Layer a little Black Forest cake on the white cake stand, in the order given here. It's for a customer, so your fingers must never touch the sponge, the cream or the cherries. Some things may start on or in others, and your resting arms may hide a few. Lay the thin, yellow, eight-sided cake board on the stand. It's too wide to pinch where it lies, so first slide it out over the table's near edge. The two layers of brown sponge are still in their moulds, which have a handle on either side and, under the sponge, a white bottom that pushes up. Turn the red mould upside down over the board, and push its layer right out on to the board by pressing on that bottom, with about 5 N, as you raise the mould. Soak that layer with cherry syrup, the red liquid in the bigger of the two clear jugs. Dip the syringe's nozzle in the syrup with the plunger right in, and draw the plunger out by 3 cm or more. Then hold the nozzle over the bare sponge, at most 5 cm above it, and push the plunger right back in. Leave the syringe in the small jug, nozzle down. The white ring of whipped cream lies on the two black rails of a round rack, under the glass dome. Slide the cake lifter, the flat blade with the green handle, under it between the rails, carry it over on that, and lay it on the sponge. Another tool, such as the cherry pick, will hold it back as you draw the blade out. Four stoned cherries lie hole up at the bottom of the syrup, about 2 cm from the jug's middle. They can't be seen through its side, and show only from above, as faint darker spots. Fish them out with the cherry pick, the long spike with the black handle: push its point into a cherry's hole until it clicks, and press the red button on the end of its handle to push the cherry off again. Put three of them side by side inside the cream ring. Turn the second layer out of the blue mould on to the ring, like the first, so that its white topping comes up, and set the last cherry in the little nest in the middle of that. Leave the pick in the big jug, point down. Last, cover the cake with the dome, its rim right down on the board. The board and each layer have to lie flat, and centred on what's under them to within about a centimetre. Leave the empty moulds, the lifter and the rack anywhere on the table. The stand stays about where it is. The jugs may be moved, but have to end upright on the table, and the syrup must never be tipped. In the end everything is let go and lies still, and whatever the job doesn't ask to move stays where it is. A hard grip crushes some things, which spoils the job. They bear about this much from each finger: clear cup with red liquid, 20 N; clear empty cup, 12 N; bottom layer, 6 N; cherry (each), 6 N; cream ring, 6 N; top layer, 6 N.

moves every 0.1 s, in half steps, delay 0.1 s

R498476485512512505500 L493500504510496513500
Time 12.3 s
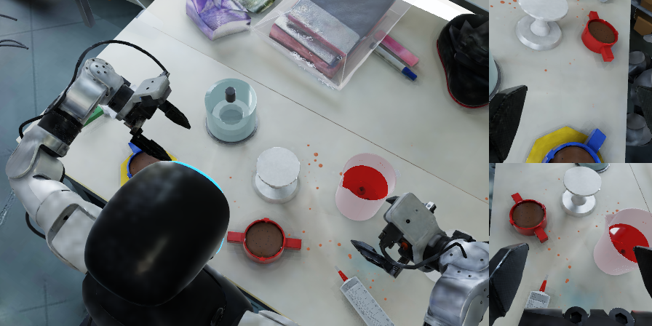C563 R551686319444559559567490574082e554674253 L473701360576552461471473408082e418679338

R494454469524526510500 L484500509518490524500
R494422453541542516489 L471498514531484542492
R500396447555554515489e437540416 L465496520539480553492e472420491
R525410451559564510488e429554432 L451514528545488564489e481418495
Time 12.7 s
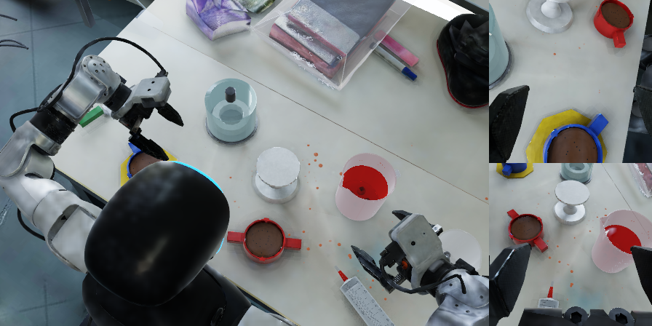C563 R551681313453546576581487557075e549678245 L470701362567569473481481404077e416674337

R543434458557566507494 L443534525542498566493
R563466469555568508492 L435566532534516561489
R571486471548568507494 L420588538529528559492
R580522466543568508490 L422586537522548552489
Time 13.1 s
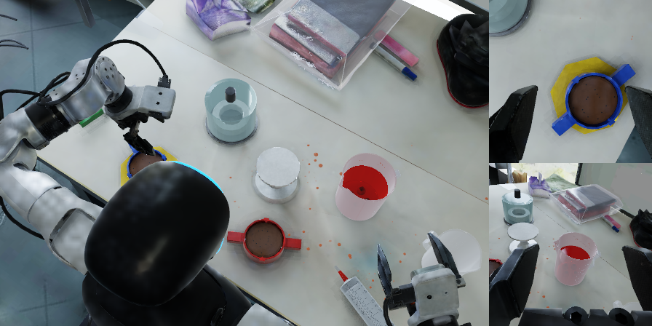C563 R560671305489512599598482513064e536690237 L460708367537593492482499402064e414664337

R582546463540566502493 L427574534519562546493
R571582460530550499492 L446544526516574532492
R557602463518534495495 L459520516512578521495
R542612469506518490493 L471502510507578512493e506486506
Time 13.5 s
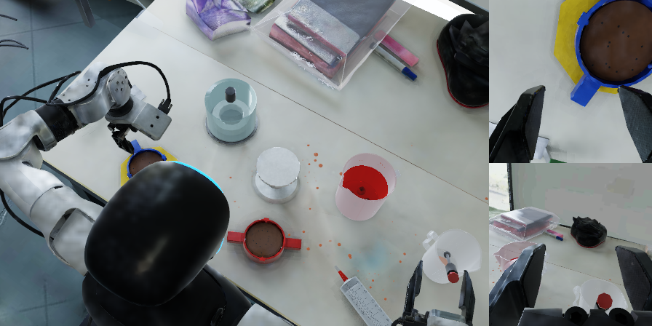C563 R576682296530487594594488468052e521704244 L449720372511599495443502418052e416667338

R533614472501512490495 L479494507505574509495e508486509
R521592481498506492500 L482494505504556507500
R513570486499504494500 L484500500501540506500
R502534495 L491500500499522503500
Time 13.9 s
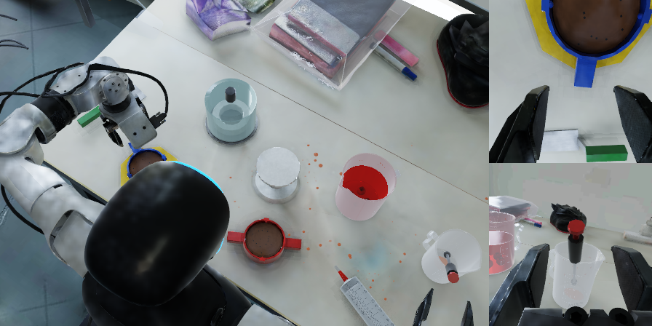C563 R582699291537484591591486460048e518708250 L447719373506600494417502444048e417665339

R496514500 L497498502501510502500
R490502506
R491500508
R491500508 L497498502
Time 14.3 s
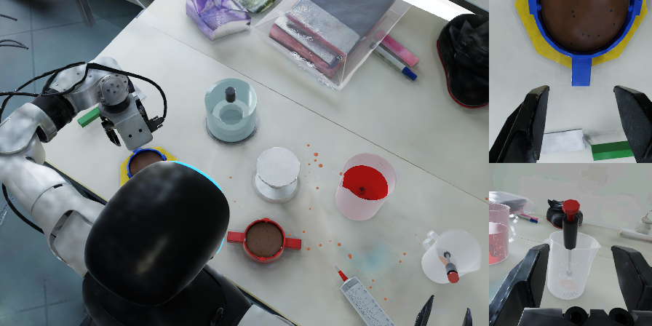C563 R583701291538483591590485459048e519708251 L446719373505600494414501448048e417666340

R492498507 L497498502
R494498506 L497498502
R497498502
hold
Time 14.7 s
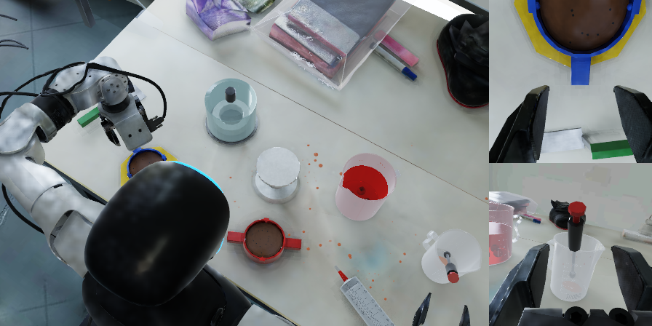C563 R582701292536483592591484461048e519708251 L446719373505600494415501448048e417665340

hold
hold
R508502523500500504492 L500516500500500500493
R514504545499500507492 L501532497498500501494
R519506554498500505494 L500544496498500501495
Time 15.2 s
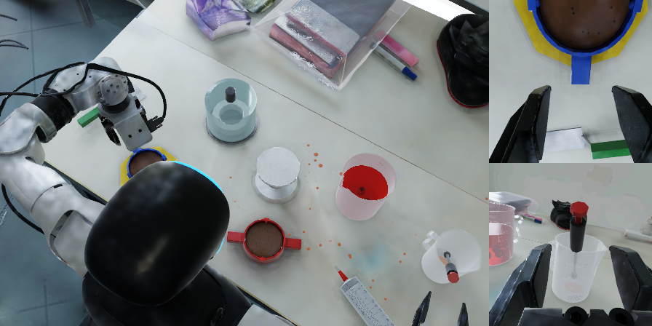C563 R582701293536484592591485462042e519708252 L446720373505600495415501448043e417666340

R518506552 L500546496
R518506545 L500542496
R518506540 L501536497
R512504525 L501524497
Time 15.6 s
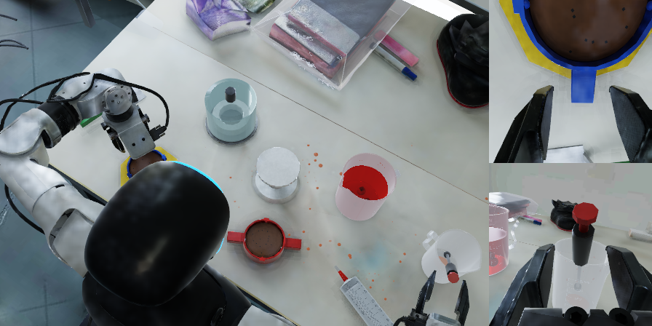C563 R585702302536484592592487462039e522709256 L446727373504600494415501448041e417669340

R508502514 L501514497e504496502
R503498505499502498461 L500506496497500499460e501492502
R503496505499500498461 L499504494497500499460
R502496503501500497476 L503504494496498498474
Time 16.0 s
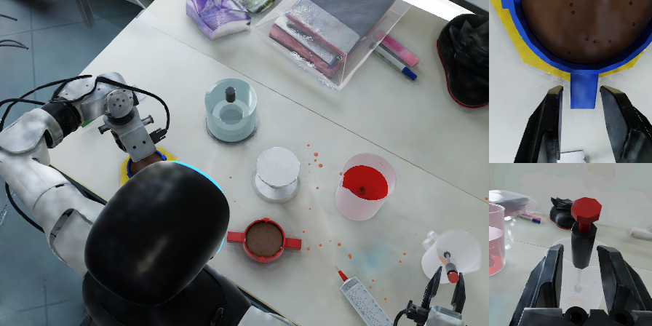C563 R586702304537485592591487461017e523709257 L446729373504600495414500448017e418669340

R502498503499500498484 L502502496499500498483
R502498503501500497484 L503502498499500498483
R501496502500500500484 L503502498499500498483
R501480502495500503490 L510480490499496498490
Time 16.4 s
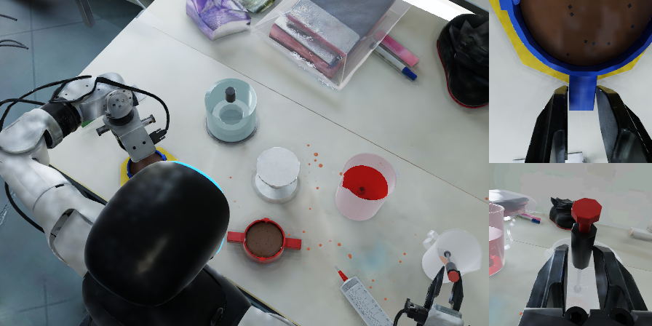C563 R586702304537485592591487462016e523709257 L446729373504600495415501448018e418668340

R502464503491500508490 L516458484499492498490
R501448506484500512490 L550466454499474498490
R503440510481500515490 L578482431502456499490
R507416517472500523490 L592498416502448499490
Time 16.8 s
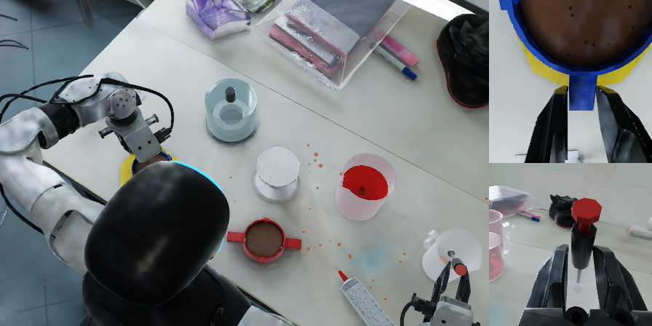C563 R587695305537493593592487462016e526706254 L451725368505600494420500440018e417666340

R511398524462500531490 L587500418503446501490
R514390524461502533490 L563508441503460501490
R515398522463504537490 L535516464505470504490
R500418532469500534490 L510524490506484503490
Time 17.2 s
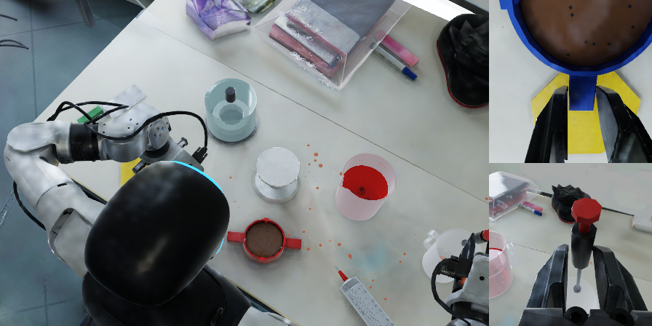C563 R589675310536517592593488466016e543693252 L465726353507600493438499421018e421672342

R484430546471496530490 L505528502507494501490e509508504
R452470566479486523490 L500518509507498501490e504498502
R431500578485478518490 L500508504
R414520588487472514490 L501502502502500499523
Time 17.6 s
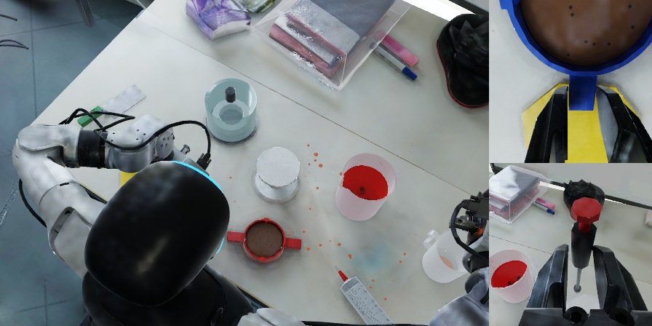C563 R585661320528534590596494472016e556674260 L466730353506600495443500418018e423674343

R407512592492468509490 L502498503502502499523
R404504591493468508490 L502498503502502499518
R405504593493470508490 L500498504
R418518583493474508490 L500478504
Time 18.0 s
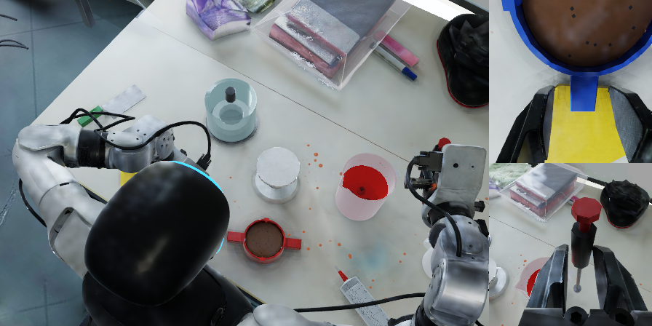C563 R569662337510539592599496491016e558671269 L466730353506600495443500418039e422673343

R429532574493478508490 L498458505
R461550552498488505490 L494454517488488484510
R480558537504496502490e496530484 L486464528475474468510
R498568524e495536464 L486476540467464454515
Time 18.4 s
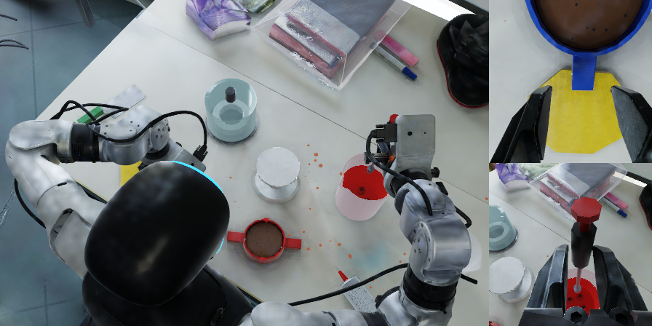C563 R557673348497545589600500504016e557674276 L463725355511599490449497414048e420670341

R493562525507500501490 L499474551469464446511
R492544523510498501490 L499478551470464448514
R502532520508502498490 L496478550473466453509
R505510513508502498490 L496484537479474463508
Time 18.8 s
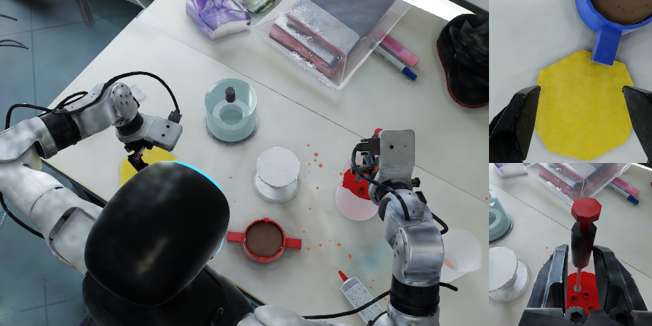C563 R555684351496545589600500505016e556679272 L461723362538590479466492406063e415669337

R508494509506502499490 L497488527484482472500
R510484506507502501490 L499492514493490483500
R509484504505504502490 L501494506498496492500
R512482505507504501490 L503494501
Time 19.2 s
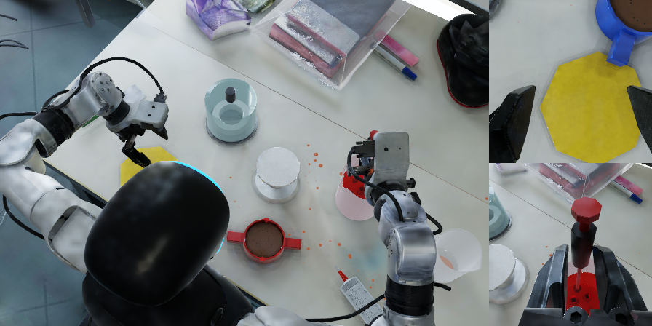C563 R554687352495544589600499506016e555681272 L461721366552582476474488404069e415672337

R511484503505504502490 L502494503
R508486502 L501494502
R506490503 L501494502
R504494502 L503496501
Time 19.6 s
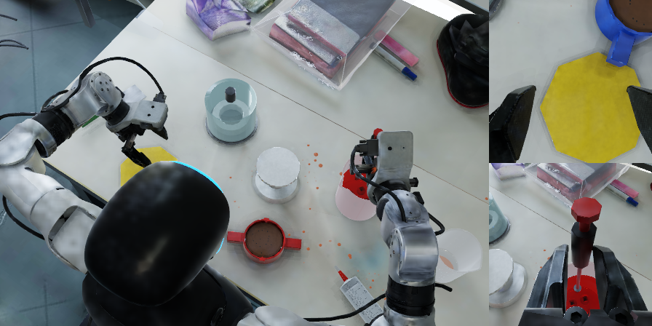C563 R555685352496543590600500504016e555681272 L461721366553582476474489404069e415672337

hold
hold
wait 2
R496510505496500498490 L497516499
R494520510492500498490 L497534499
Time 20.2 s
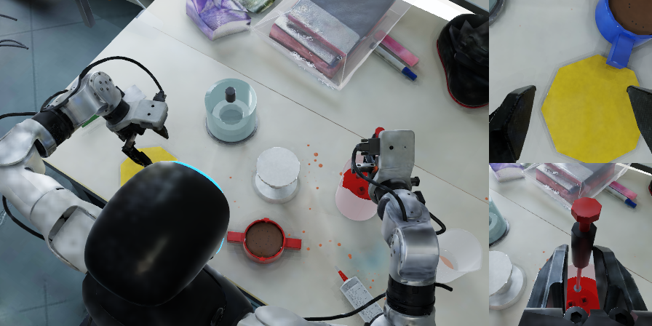C563 R556685352497542591600500504016e555681273 L461721366553581476474489404069e415673337

R492532514488500495490 L497544499
R495540512485502497490 L496546498
R496538509486502496490 L495540498
R498532508489500497490 L495536498
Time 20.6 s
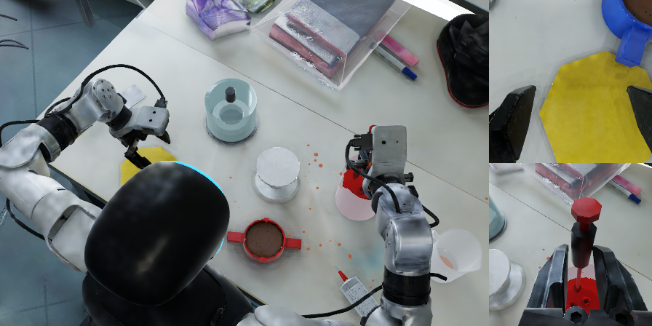C563 R554688355497546589600498504016e555681275 L461727366555580476475489404069e416675337

R498530505492500498490 L495524498
R498526504494500497490 L496516498
R496522505 L487510482
R498524504495500498490 L478508464
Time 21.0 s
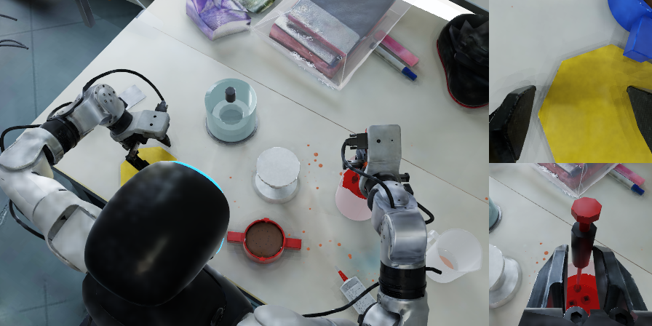C563 R554693356499550587600497504016e554682277 L460730365554581477475489404069e415676336

R498526504 L475502452
R498528501493500499490 L479498450
R498518501 L480496452
R499514498 L480498452
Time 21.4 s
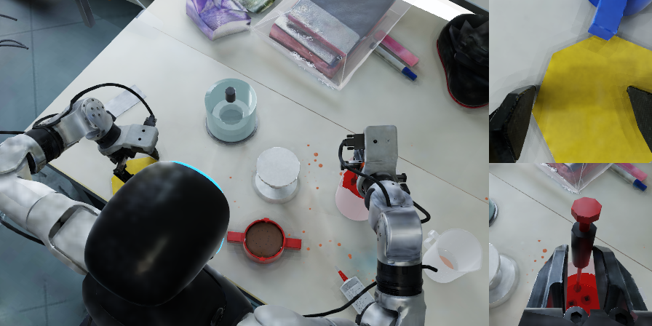C563 R554695357499552586600496503016e554683277 L455731358552582477475489404069e411672332

R497508499 L483498457
R497506499 L485498460
R497504499500498500528 L492498474
R497504499500500500528 L499498489
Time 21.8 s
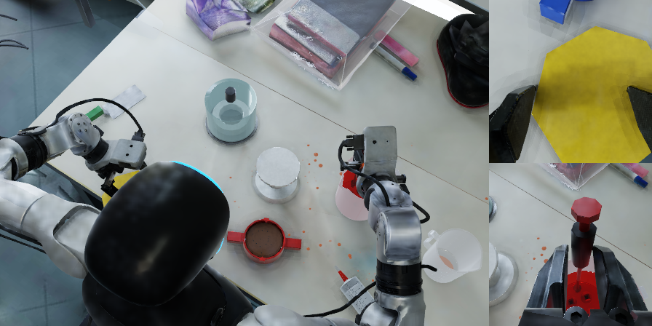C563 R554696357499552585600496503019e554683277 L450731351552582476475488404069e407666328

R499504498500500500522 L504498500
R498506497497500499505
R498504497
L498502497
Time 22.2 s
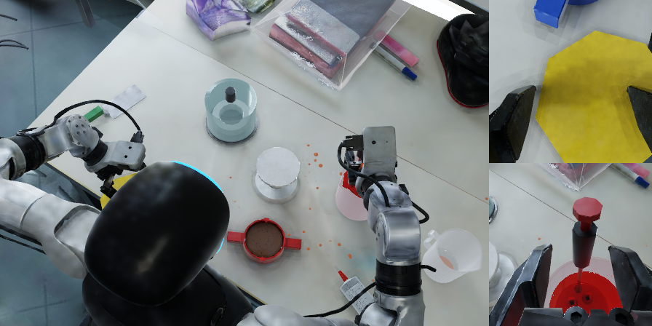C563 R554697357499552585600496504043e554683277 L451730350554581477474490404069e407665328

L498502497
L502482492497500499500
L507462487498502497500
R502482478 L526470449498514485500
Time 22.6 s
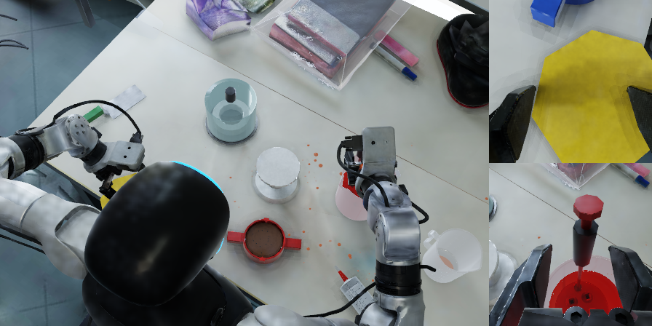C563 R554697356499553585600496504043e554683276 L450729349553582476475488404069e407663328

R501464458 L548488415499522470500
R500472422494498501500 L560502388500528463494e497498495
R499490397487496501500 L556506383502532467494e491516489
R502524386479496500500 L544510371505530465492
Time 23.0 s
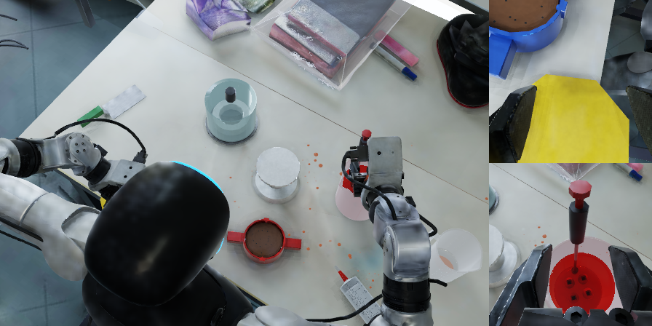C563 R556695344501558582600495503043e555680268 L458727333562572468460494409064e407659326

R500544390477494499500 L538512368511528462495
R500554394471492498506e486466407 L510502391531516457493
R505550396469490494506e484454415 L488492417549502452495
R513532401456480488507 L459478461560488457494
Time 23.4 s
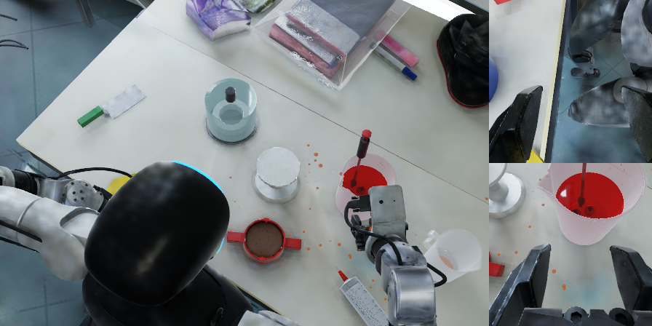C563 R555704325498572570600496507047e554676254 L462729317573562472455513412057e404662320

R515520404445470488505 L453470502566478458500
R520516406436462481506 L438470524567470464495
R516530399431460484500 L432472529565466465500
R517540396435458482505 L424474524561466470495
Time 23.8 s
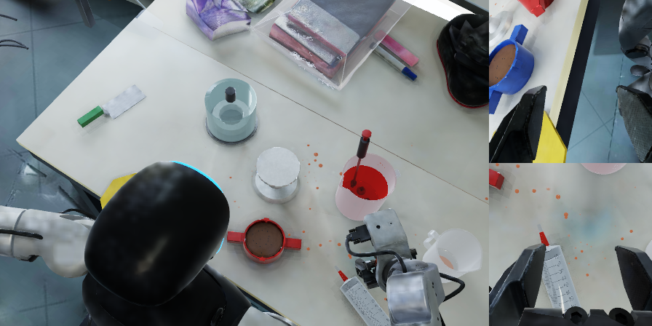C563 R558709305495594535594493533055e553658249 L451723321589543516483562424050e400663305

R513548394437458483500 L422476521558466472500
R510542416454466487500 L421478519556466473495
R508532438465474490500 L420480520556464473500
R508518466480488493500e505516497 L429494513553460484494
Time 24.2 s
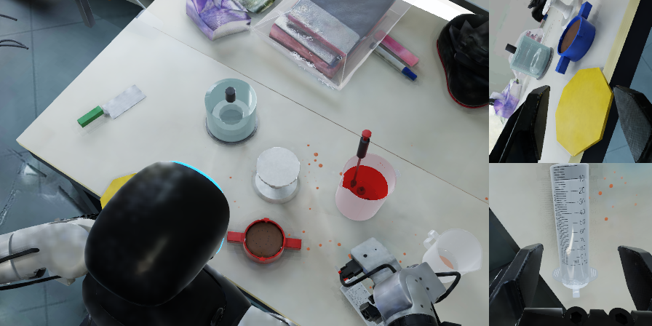C563 R559715291499600505584498554058e552650250 L439717329587512549514588454045e401672292

R508510482490496494500 L439504507552454494495
R507506484492502498500 L471528493546448516492
R506504490 L496546484538444531494
R506502494 L518556478528444542492
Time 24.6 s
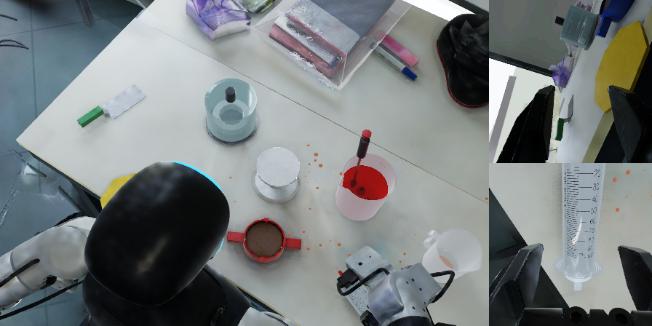C563 R559716289500600501582499557058e552652250 L432720331566495575521597488036e407681282

R506502494 L527558478521448545494
R504502495 L523554484511468535500
R506500499 L522550490503484521500
L514532492499498510500
